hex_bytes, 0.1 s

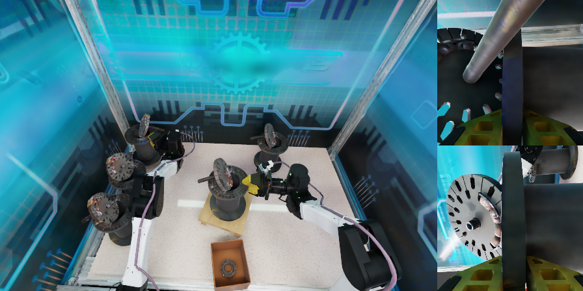R 104 641 407, -99 2 10, 1 100 -6, 13. L -323 707 704, -84 2 54, -1 100 -6, 13. Camera 895, 1 73 68, 100 -1 0

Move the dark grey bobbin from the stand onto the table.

82A7F8791801840800FFF7F17C07A07F38187F0FFF
